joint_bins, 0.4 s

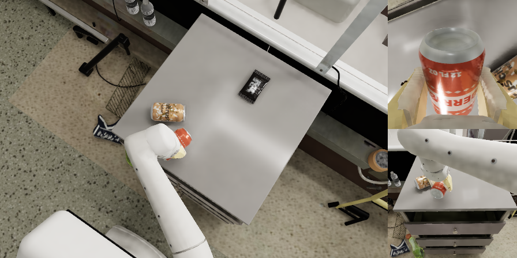R joints 15 5 41 79 -21 88 -104, 514 39 66, 24 -4 -97, 34 94 4, 66. Camera 345 -153 1202, 22 14 -97, 55 -84 0

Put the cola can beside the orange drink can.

128 129 131 134 127 123 133 92
